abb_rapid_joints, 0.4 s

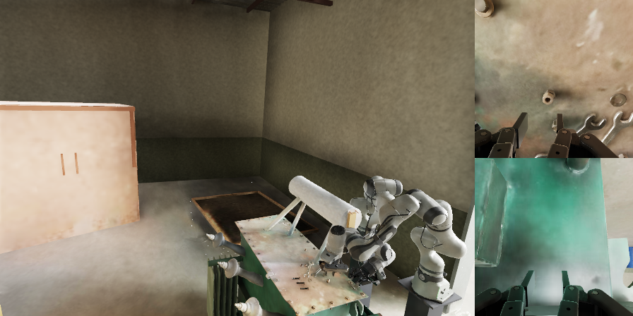R joints 58 30 3 -148 -123 110 -4, 385 61 -60, 93 9 -35, -10 100 0, 35. L joints 20 25 -35 -112 0 128 -78, 569 68 56, -11 -22 -97, 90 -43 0, 38. Camera 1491 1113 1097, -31 -92 -26, -95 32 0
T_ROB_R: MoveAbsJ [58.4,29.8,2.6,-147.8,-123.2,109.9,-4.1], vmax, fine, tool0;
T_ROB_R: g_MoveTo 35.3;
T_ROB_L: MoveAbsJ [19.9,24.9,-35.0,-111.8,-0.2,128.2,-78.4], vmax, fine, tool0;
T_ROB_L: g_MoveTo 38.0;

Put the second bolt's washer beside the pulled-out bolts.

T_ROB_R: g_MoveTo 35.6;
T_ROB_L: MoveAbsJ [24.6,8.0,-37.7,-132.5,-5.7,136.0,-74.5], vmax, fine, tool0;
T_ROB_L: g_MoveTo 37.3;
